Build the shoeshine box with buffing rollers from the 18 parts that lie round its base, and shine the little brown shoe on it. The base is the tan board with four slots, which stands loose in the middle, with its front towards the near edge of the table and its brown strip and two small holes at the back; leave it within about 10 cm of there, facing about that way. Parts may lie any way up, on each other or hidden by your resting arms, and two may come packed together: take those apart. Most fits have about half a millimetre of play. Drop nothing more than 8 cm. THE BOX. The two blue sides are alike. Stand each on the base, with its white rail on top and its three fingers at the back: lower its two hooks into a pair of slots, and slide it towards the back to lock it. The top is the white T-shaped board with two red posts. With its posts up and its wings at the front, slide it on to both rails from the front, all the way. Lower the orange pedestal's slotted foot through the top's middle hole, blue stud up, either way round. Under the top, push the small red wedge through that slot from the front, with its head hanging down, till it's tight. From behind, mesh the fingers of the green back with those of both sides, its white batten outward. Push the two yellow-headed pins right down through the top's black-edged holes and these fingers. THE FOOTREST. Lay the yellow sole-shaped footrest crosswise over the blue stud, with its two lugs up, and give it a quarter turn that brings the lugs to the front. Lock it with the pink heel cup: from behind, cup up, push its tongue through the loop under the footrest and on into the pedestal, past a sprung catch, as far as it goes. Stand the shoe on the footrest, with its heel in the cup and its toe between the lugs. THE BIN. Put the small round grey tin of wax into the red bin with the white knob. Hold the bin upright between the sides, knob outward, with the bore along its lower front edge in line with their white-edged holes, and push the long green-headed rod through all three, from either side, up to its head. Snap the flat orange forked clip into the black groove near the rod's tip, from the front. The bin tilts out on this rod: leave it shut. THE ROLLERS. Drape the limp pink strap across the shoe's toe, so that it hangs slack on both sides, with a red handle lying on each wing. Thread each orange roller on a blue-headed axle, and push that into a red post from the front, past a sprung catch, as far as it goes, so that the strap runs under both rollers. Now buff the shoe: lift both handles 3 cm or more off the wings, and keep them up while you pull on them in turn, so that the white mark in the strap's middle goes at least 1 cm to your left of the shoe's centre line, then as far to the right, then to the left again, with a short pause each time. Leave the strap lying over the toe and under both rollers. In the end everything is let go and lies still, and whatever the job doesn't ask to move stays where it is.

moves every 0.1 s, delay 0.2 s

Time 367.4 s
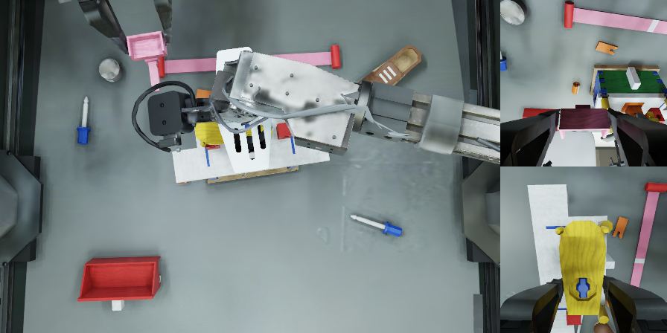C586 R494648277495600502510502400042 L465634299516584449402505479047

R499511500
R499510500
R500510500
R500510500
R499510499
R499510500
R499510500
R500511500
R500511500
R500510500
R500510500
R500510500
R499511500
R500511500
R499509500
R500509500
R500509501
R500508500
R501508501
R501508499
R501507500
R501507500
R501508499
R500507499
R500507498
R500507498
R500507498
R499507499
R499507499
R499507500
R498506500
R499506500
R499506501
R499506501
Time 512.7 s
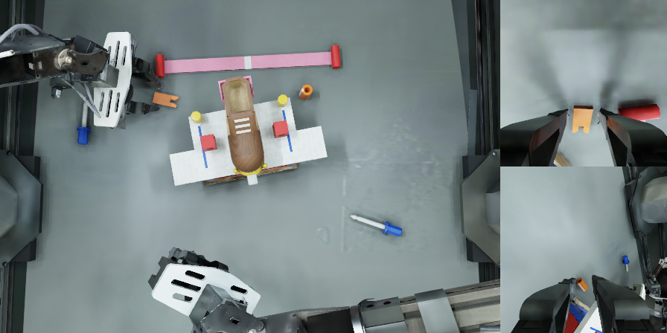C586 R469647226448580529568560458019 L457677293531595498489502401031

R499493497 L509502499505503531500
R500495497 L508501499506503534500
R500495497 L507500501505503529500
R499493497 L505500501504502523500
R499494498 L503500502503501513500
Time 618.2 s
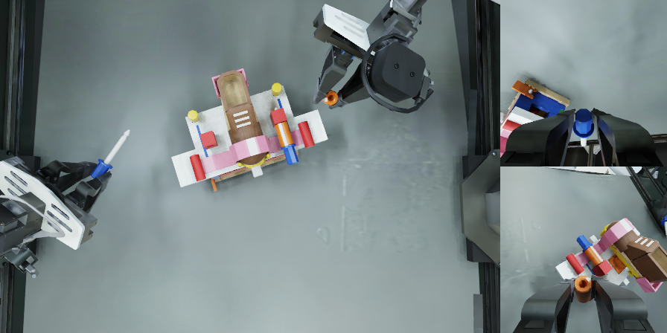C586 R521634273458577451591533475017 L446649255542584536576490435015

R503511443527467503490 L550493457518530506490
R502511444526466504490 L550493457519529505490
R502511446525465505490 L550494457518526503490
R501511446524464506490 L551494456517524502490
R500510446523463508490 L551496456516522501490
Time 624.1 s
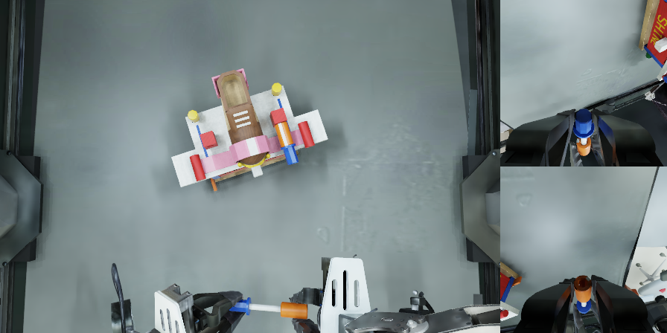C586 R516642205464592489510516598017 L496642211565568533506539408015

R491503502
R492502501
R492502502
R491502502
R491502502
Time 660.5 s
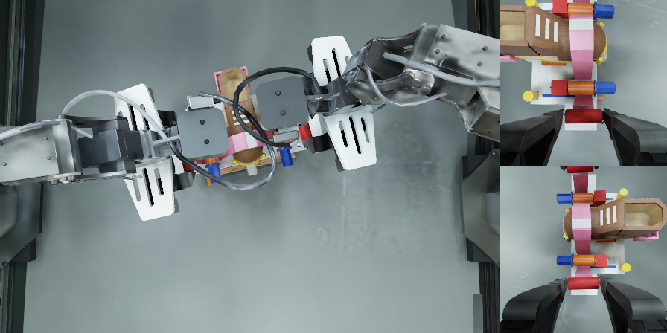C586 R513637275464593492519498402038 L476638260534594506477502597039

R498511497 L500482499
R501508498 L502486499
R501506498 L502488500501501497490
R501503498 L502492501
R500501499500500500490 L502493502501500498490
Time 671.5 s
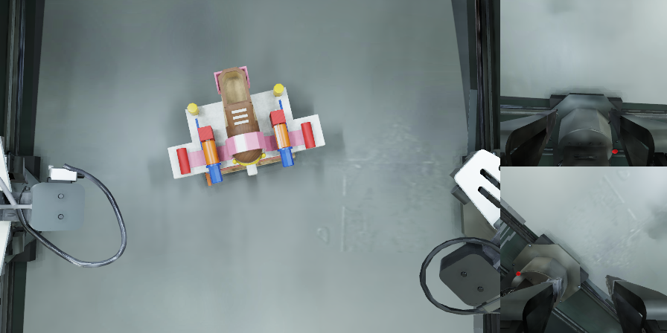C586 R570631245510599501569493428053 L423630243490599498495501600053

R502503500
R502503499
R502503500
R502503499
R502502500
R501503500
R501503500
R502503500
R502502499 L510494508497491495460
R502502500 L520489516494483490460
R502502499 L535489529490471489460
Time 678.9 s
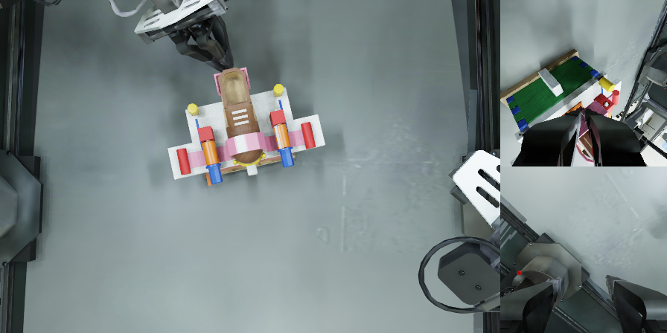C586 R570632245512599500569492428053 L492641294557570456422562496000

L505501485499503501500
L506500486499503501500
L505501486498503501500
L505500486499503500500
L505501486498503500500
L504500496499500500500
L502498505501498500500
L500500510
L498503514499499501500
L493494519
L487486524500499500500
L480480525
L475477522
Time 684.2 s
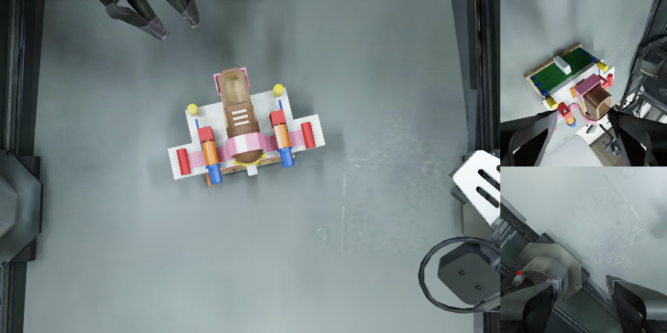C586 R570632245512599500569492428053 L477625301557569456422562497053

L499502504
L499502503
L499502503
L499502504
L499502503
L498503503
L499502504
L499502504
L499502504
L499502504
L499501504
L499502503
L500502502
hold
L500502501
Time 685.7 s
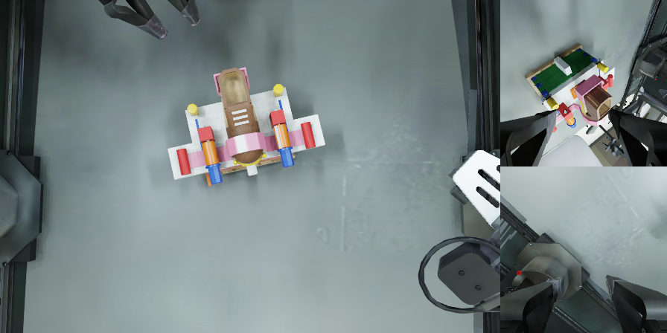C586 R570632245512599500569492428053 L477625302557569457422562497053

L500502501
hold
hold
L500502501
hold
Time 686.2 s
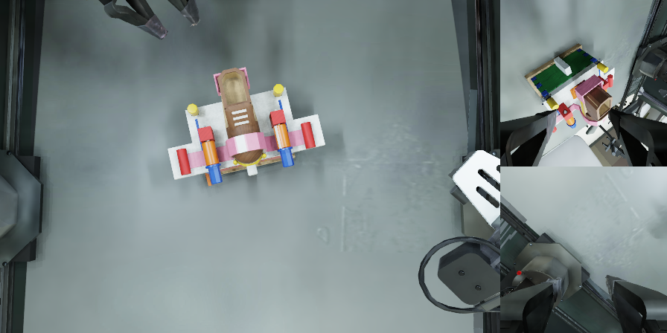C586 R570632245512599500569492428053 L477625302557569457422562497053

hold
L500502501
L500502501
L500502501
hold
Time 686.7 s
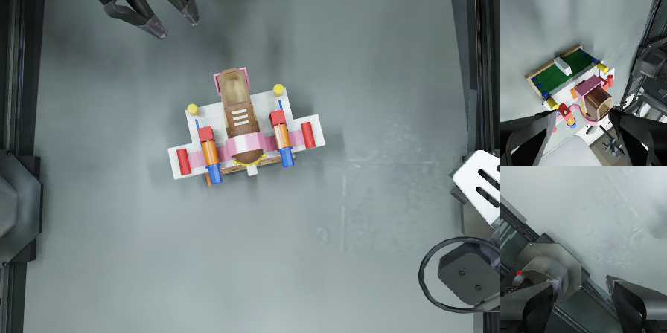C586 R570632245512599500569492428053 L477625302557569457422562497053

done
